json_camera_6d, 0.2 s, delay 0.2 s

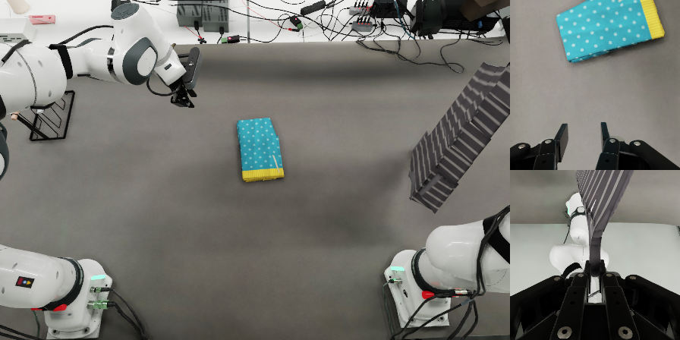R 567 -231 639, 1 92 38, 100 -2 2, 11. L -210 -232 1009, 24 38 89, -14 93 -35, 40. Camera 1043, 1 -39 -92
{"right": {"position": [0.567, -0.231, 0.639], "rotation": [-0.023, -0.382, 0.924, 1.000, -0.020, 0.017], "gripper": 0.011}, "left": {"position": [-0.210, -0.232, 1.009], "rotation": [0.959, 0.040, -0.280, -0.142, 0.925, -0.352], "gripper": 0.040}}

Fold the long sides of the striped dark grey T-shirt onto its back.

{"right": {"position": [0.498, -0.229, 0.638], "rotation": [-0.021, -0.385, 0.922, 1.000, -0.022, 0.014], "gripper": 0.000}, "left": {"position": [-0.210, -0.232, 1.009], "rotation": [0.959, 0.041, -0.280, -0.142, 0.925, -0.353], "gripper": 0.039}}
